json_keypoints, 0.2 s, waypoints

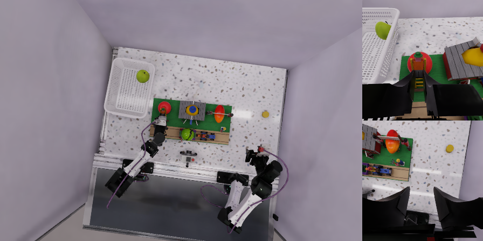R 207 -337 236, 74 12 -66, 15 -99 -1, 56. L 343 180 113, 96 -1 -28, -1 -100 -2, 17. Camera 274 52 1429, 4 1 -100, 13 -99 -1
{"right": {"points": [118.1, -351.3, 315.1, 201.2, -299.1, 236.3, 212.7, -374.3, 235.4]}, "left": {"points": [227.4, 181.2, 146.5, 342.5, 161.7, 112.9, 342.9, 199.2, 113.5]}}

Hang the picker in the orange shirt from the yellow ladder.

{"right": {"points": [118.4, -351.2, 316.2, 201.2, -298.9, 237.2, 212.6, -373.8, 235.8]}, "left": {"points": [225.8, 180.8, 142.3, 341.5, 170.4, 110.3, 341.4, 193.1, 110.4]}}
